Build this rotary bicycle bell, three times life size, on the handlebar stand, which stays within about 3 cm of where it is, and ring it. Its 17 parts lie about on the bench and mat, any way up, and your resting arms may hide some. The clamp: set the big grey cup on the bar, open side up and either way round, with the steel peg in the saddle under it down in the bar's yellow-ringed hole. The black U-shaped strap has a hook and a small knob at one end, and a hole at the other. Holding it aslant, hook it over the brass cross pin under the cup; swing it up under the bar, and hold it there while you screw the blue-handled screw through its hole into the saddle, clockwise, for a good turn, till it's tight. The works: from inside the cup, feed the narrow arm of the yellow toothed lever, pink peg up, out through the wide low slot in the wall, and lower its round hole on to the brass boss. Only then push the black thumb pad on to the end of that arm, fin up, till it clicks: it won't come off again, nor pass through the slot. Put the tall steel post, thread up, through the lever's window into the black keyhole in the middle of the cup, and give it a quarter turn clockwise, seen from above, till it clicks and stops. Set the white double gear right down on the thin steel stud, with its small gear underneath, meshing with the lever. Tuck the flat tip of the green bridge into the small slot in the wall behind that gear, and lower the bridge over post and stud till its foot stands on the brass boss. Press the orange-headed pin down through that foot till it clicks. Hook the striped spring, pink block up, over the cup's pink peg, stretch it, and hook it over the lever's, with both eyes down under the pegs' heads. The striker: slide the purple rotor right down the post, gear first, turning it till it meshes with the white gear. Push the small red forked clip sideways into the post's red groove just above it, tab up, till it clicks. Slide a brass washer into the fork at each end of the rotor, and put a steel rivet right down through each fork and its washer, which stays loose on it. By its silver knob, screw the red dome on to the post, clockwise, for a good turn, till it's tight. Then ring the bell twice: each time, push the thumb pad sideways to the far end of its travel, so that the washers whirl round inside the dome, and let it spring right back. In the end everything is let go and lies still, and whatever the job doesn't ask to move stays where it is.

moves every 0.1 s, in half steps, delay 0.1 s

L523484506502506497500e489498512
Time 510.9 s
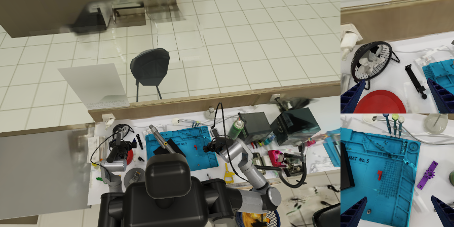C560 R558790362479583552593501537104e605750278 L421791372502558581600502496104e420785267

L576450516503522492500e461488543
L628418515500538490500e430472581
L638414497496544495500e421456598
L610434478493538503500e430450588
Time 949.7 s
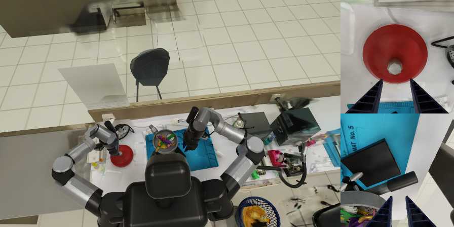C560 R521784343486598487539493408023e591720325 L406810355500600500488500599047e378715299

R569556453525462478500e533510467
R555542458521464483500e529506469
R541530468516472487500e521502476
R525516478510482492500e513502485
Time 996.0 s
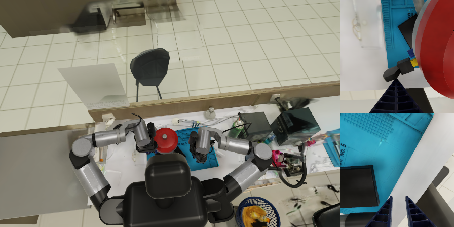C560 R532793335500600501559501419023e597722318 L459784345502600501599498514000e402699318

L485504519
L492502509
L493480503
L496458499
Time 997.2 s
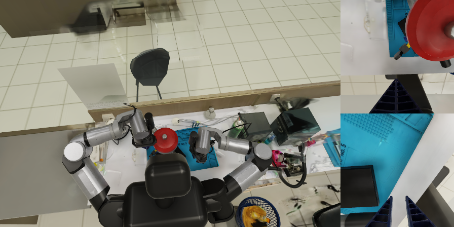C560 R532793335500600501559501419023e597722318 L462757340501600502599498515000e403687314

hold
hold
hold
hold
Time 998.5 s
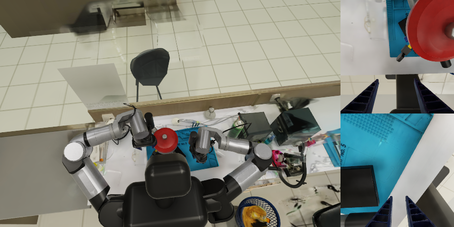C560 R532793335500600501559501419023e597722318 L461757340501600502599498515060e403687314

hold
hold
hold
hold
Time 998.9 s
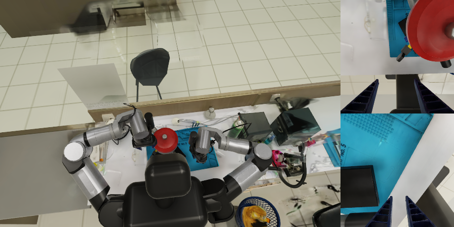C560 R532793335500600501559501419023e597722318 L461757340501600502599498515060e403687314

hold
hold
hold
hold
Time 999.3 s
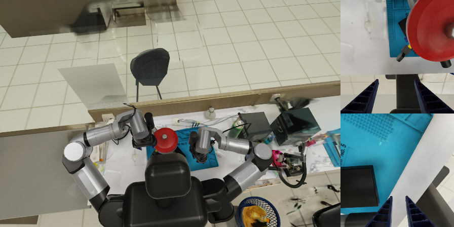C560 R532793335500600501559501419023e597722318 L461757340501600502599498515060e403687314

hold
hold
hold
hold
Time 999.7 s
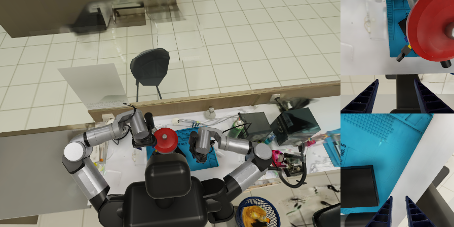C560 R532793335500600501559501419023e597722318 L461757340501600502599499515060e403687314

done
